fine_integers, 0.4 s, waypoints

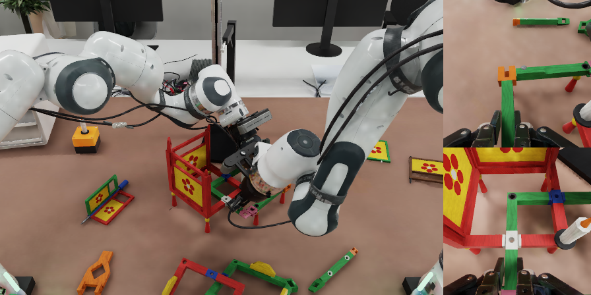R 247 -49 78, 37 36 -86, 70 -71 0, 16. L 393 -138 74, -50 -49 -71, -68 73 -3, 17. Camera -502 0 817, 81 -1 -59, 0 -100 1
24698,-4899,7752,-26349,-10803,-7317,1624,39318,-13849,7414,8602,-22363,3949,1737

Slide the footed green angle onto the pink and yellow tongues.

24689,-4897,7750,-26351,-10793,-7315,17,39429,-13966,7511,8592,-22376,4074,1758
